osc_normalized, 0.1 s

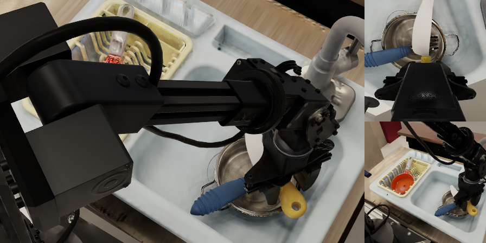R 217 -161 48, -9 -13 -99, 80 -59 1, 34. Camera 3 -154 610, 36 21 -91, 50 -86 0

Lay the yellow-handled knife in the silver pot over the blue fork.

[0.000, -0.005, 0.001, 0.000, 0.000, 0.000, -0.27]
